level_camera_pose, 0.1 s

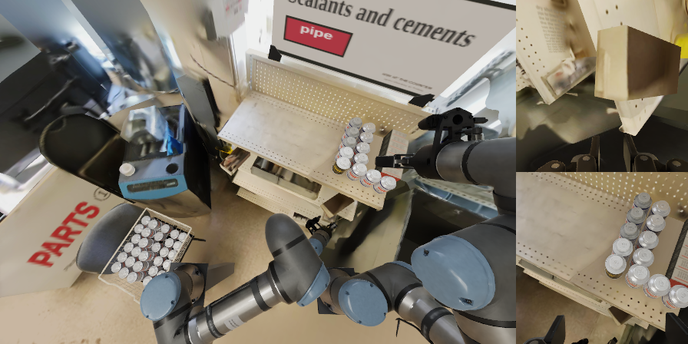R 368 466 239, 1 88 47, 100 0 0, 88. L 399 1099 152, 57 71 42, 56 -71 42, 25. Camera 874, -1 91 41, 100 1 0
R592616310501588547600500500088 L600775288557571542556429542025

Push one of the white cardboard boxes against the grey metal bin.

L614785295551571549550429550025
